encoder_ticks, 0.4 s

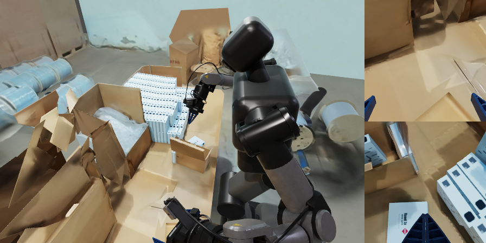R joints 7 -56 -10 -115 96 -74 44, 302 -273 153, 24 53 -81, 85 -53 -9, 0. L joints 30 24 54 -124 -86 -79 -37, 244 403 239, 75 -34 -57, -41 -91 1, 101. Camera 122 712 909, 18 -78 -60, -97 -22 0
2128,1408,1935,741,3137,1205,2547,0,2388,2323,2660,642,1070,1154,1624,101

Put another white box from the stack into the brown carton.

2208,1540,1857,866,3067,1188,2274,0,2388,2323,2660,642,1070,1154,1624,101
